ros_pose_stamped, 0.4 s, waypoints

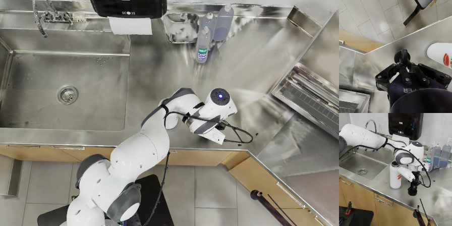R 590 273 120, -1 -4 -100, -70 71 -3, 18. Camera 300 9 1421, 11 28 -95, 93 -36 0
pose: {position: {x: 0.5898, y: 0.2725, z: 0.1195}, orientation: {x: 0.379, y: -0.925, z: 0.019, w: 0.012}}
gripper: {position: 0.0177}

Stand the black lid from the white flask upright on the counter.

pose: {position: {x: 0.5944, y: 0.2760, z: 0.0648}, orientation: {x: 0.384, y: -0.923, z: 0.000, w: 0.001}}
gripper: {position: 0.0002}
